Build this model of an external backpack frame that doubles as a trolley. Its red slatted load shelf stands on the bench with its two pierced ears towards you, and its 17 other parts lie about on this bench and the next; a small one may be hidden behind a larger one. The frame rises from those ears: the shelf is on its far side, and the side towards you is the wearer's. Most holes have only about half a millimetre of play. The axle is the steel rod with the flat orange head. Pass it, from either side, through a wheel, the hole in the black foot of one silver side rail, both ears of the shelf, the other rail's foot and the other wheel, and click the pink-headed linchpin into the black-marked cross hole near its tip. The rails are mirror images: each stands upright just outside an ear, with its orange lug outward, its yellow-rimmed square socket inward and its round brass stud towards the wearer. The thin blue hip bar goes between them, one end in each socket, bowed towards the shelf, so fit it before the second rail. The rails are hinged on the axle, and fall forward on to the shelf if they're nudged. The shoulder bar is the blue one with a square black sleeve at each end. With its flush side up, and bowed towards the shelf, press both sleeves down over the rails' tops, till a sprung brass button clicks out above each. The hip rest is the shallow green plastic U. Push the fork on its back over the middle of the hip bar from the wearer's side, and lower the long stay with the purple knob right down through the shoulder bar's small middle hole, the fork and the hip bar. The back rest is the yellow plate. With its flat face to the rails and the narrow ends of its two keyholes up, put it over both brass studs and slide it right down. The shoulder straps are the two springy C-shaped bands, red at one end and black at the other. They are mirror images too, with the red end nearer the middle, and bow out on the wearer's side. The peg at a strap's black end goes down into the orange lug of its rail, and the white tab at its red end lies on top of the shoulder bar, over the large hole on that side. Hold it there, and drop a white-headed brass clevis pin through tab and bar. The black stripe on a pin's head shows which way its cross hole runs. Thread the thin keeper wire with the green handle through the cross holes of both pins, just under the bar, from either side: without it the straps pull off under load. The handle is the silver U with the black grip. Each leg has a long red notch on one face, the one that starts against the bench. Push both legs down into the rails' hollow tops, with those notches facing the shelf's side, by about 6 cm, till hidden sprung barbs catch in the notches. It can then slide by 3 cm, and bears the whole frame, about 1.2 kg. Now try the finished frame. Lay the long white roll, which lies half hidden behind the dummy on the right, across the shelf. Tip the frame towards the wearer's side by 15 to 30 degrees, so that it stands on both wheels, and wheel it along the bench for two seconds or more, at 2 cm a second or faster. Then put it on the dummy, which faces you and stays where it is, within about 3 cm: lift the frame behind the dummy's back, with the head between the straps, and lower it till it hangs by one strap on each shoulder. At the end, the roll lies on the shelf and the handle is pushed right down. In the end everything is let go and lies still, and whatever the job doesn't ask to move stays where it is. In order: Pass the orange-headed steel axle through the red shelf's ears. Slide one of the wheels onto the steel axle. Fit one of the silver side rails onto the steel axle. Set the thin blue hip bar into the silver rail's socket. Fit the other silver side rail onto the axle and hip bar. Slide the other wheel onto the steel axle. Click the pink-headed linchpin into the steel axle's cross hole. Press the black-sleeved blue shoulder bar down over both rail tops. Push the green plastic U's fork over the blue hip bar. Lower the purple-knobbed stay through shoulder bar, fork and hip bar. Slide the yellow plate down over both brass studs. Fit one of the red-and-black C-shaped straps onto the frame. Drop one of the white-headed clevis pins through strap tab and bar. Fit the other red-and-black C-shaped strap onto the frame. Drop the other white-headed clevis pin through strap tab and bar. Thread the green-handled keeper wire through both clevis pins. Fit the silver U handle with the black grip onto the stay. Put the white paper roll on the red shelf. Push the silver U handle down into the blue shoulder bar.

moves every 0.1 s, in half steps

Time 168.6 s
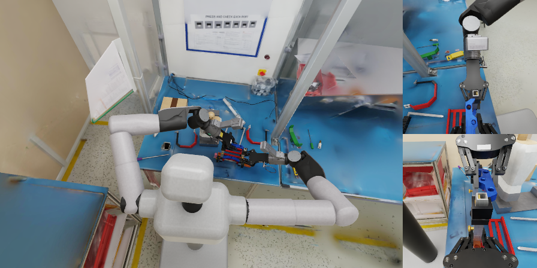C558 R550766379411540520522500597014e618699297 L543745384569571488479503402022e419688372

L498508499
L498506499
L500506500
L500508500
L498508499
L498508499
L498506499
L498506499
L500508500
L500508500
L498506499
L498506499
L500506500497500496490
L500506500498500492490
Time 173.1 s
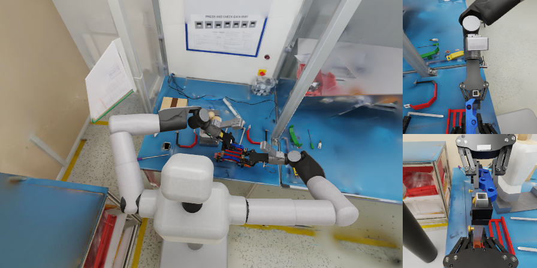C558 R550766379411540520522500598019e618699297 L543745383569571488479503402022e419688372

R500500500500500500508
hold
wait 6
R507496499
R517492498
R530488496
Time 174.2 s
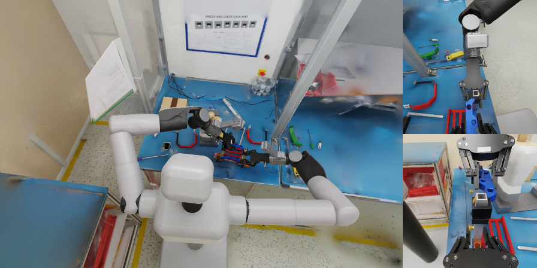C558 R552764378410539520522500598023e618698297 L543745383569571488479503402022e419688372

R537486495
R540486494
R540486494
R548494517496506498500
R556504539493512496500
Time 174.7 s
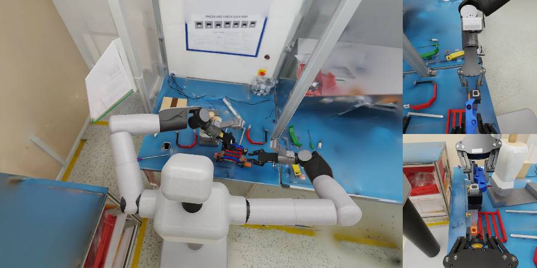C558 R562762379411541521524502597023e617695296 L543745383569571488479503402022e419688372

R570508563491520495518
R584510572489524494518
R597510577491532495511
R601508578491536495500e505564503
R604510568491538495500
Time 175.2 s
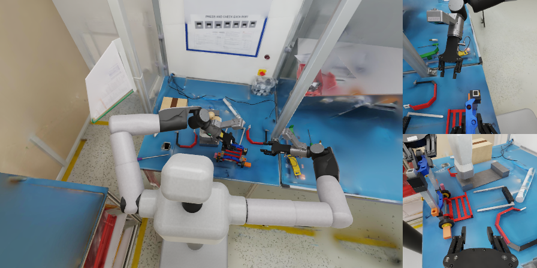C558 R582765394420549535545509589041e619707297 L543745383569571488479503402022e419688372

R603502562495540497500
R602504546494540494500
R600500538497540494500
R597506518498542492500e492408507
R595508506499542493500e486404504
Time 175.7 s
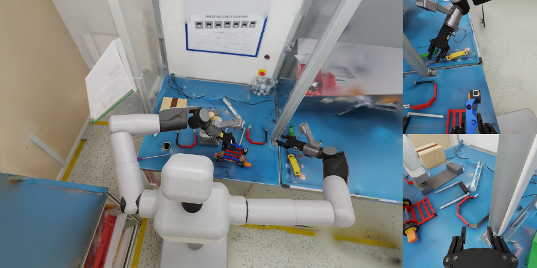C558 R607764407439550561575510566041e619702297 L543745383569571488479503402022e419688372

R592514481499542490500
R586508476504546493500
R582502467504544493500
R576500461504542493500
R573520469501534494500
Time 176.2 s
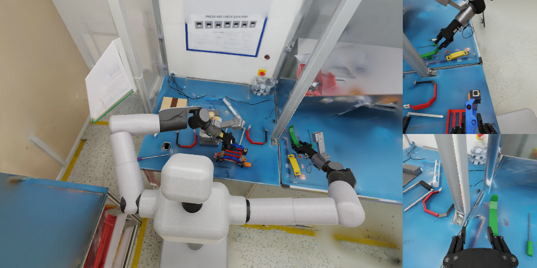C558 R631766401473551582596503529041e614684294 L543745383569571488479503402022e419688372

R573540478497524496500e508520489
R559538488499516497500e511532492
R543526496501512498500
R522512498501506498500
R508504498
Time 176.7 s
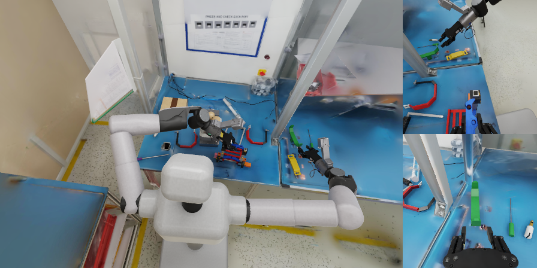C558 R641773399483552584598502518041e615688293 L543745383569571488479503402022e419688372

hold
hold
hold
R500506509
R497512519
R495518527
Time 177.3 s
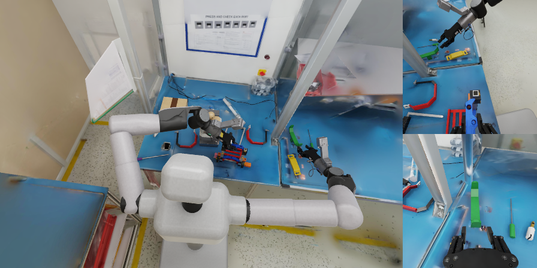C558 R641775401484552584598501518041e616690293 L543745383569571488479503402022e419688372

R495518529
R496516528
R497514526
R498510520
R499508515
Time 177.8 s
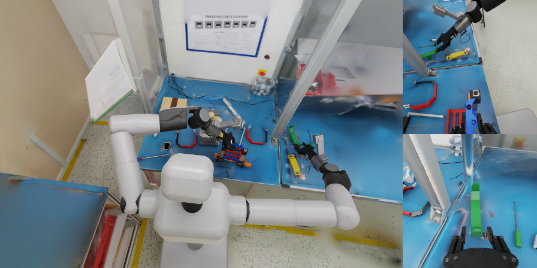C558 R640778406484552584598501518041e617696295 L543745383569571488479503402022e419688372

R501504507
hold
R502500501499502502460
R502500501499502502460
R502500501500500500473
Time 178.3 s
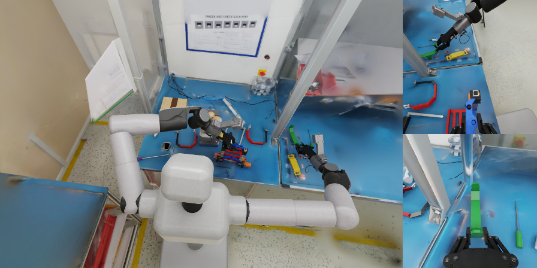C558 R640779407484552584598502518024e618697295 L543745383569571488479503402022e419688372

R502500501500500500478
R502498501500500500478
R502498501500500500478
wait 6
R500490500
R500480500
R500460500
R497446501
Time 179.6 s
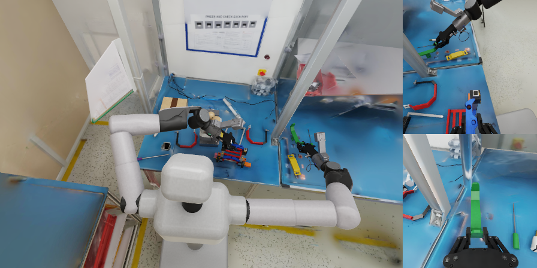C558 R640773407484552584598502517024e617694294 L543745383569571488479503402022e419688372

R499452502
R500464500
R498482499
R498494499
hold
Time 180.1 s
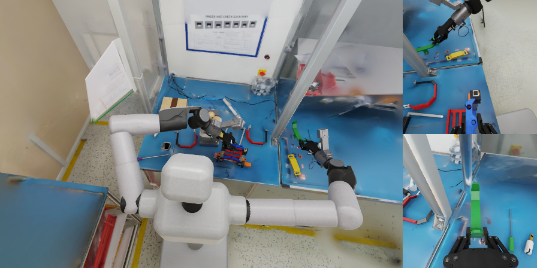C558 R640767407484552584598502518024e616690294 L543745383569571488479503402022e419688372

hold
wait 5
R522500498499504497490e502502501
R574504490499514493490e503508506
R633508477497524489490e506516510
R661510462494530485490e507522513
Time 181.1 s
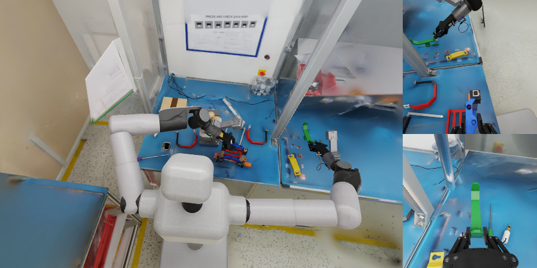C558 R658768404496554584600497507024e616691294 L543745383569571488479503402022e419688372

R650506458494528485490e506520510
R604502468496520491490e505514507
R545502484499508497490e503508504
R509502496
hold
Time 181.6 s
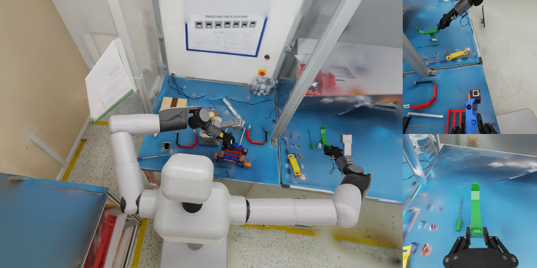C558 R674768399508555583600492496024e617694296 L543745383569571488479503402022e419688372

hold
hold
R540504485497508496490e503506504
R623508448494528485490e504520509
R685508411491542479490e508532511
R656504414492536482490e507530508
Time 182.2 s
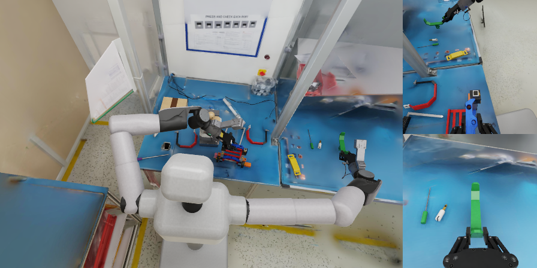C558 R695769390526556579597484480024e618697297 L543745383569571488479503402022e419688372

R573502453496518491490e503516504
R516504488
hold
hold
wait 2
R527502483497508496490e502506501
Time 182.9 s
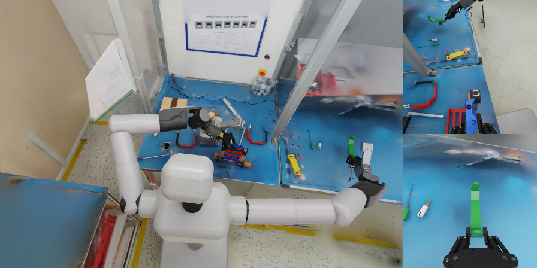C558 R705769384535556575594479472024e618700297 L543745383569571488479503402022e419688372

R576502448495520488490e504518502
R589500437494524485490e504520502
R549502460498514492490e502512501
R511500488
hold
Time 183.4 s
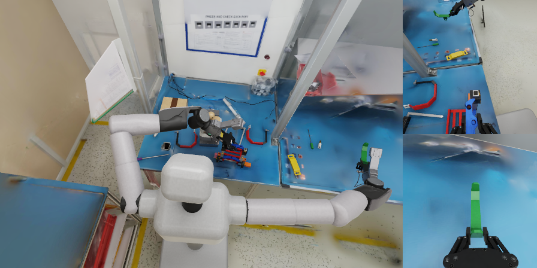C558 R717770375547555569588473462024e619702298 L543745383569571488479503402022e419688372

hold
hold
R510500494499502497490e500504500
R534510475496512491490e501514498
R566520445494526481490e502526496
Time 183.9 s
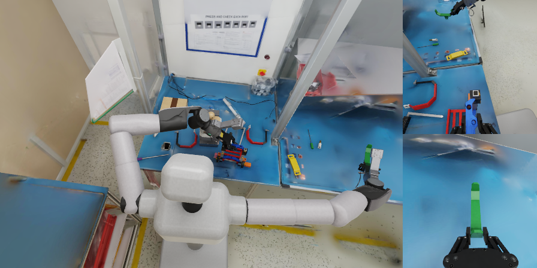C558 R722770372554554565584467457024e619704297 L543745383569571488479503402022e419688372

R584524420495534475490e503536495
R592524397493538471490e503542495
R589520382492542468490e501544494
R575514379492540468490e499540493
R557508390492534473490e499536493
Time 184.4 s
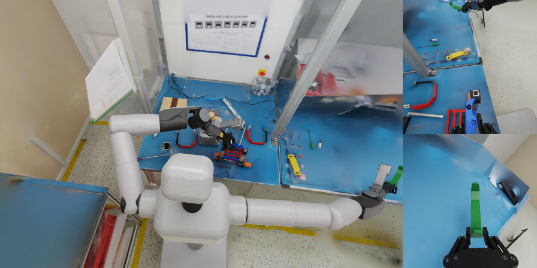C558 R744774345585537537553445436024e619713296 L543745383569571488479503402022e419688372

R541504408494528478490e499532493
R522502442496518486490e498520495
R508504473496506495490e500508496
R502502492
R500500496
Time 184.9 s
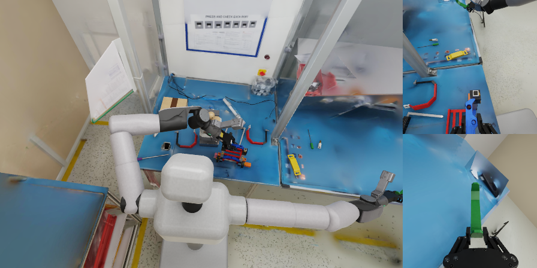C558 R748774335591531527541439432024e619717295 L543745383569571488479503402022e419688372

hold
hold
hold
R505506478497506494490e499512497
R511514433492520482490e498528492
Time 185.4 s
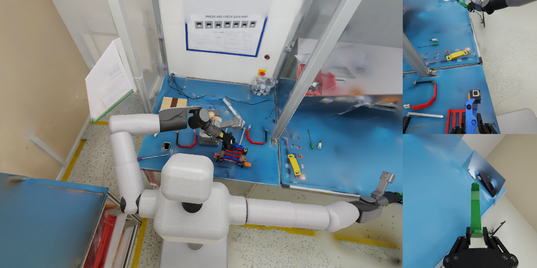C558 R749774331593527523535436432024e619718295 L543745383569571488479503402022e419688372

R507520420492522482490e496532491
R500518454496510491490e497518494
R500506487
hold
hold
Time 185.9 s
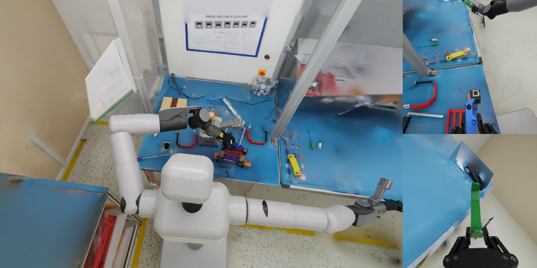C558 R749776323596522516527432432024e618722294 L543745383569571488479503402022e419688372

hold
R493522476495506497490e497510496
R475568429485516490490e491540486
R450606400480520487490e485564478
R446602414484516491490e484556480
